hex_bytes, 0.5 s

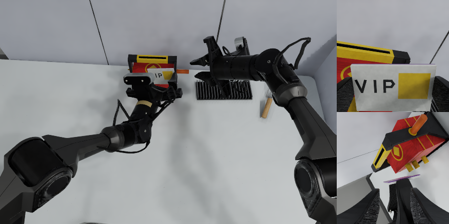R 80 592 478, -64 60 47, 35 78 -52, 33. L -22 656 498, 27 21 94, 94 -28 -21, 83. Camera 827, 0 87 50, 100 0 0

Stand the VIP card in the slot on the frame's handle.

800800800800800800A99A3B6D291D9EBA3498C924
